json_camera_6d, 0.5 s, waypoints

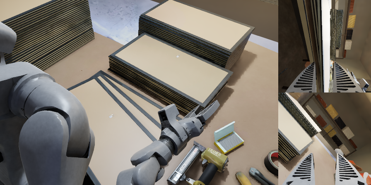R 247 52 838, 67 -44 59, 53 -26 -80, 72. L -320 203 985, 85 -25 46, 14 -74 -66, 53. Camera 921, 0 -68 -73
{"right": {"position": [0.247, 0.052, 0.838], "rotation": [-0.511, -0.858, -0.061, 0.534, -0.261, -0.804], "gripper": 0.072}, "left": {"position": [-0.320, 0.203, 0.985], "rotation": [-0.502, -0.629, 0.594, 0.142, -0.737, -0.661], "gripper": 0.053}}

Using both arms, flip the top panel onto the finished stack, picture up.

{"right": {"position": [0.247, 0.051, 0.838], "rotation": [-0.510, -0.858, -0.060, 0.533, -0.261, -0.805], "gripper": 0.072}, "left": {"position": [-0.290, 0.196, 1.006], "rotation": [-0.508, -0.628, 0.589, 0.004, -0.686, -0.728], "gripper": 0.041}}
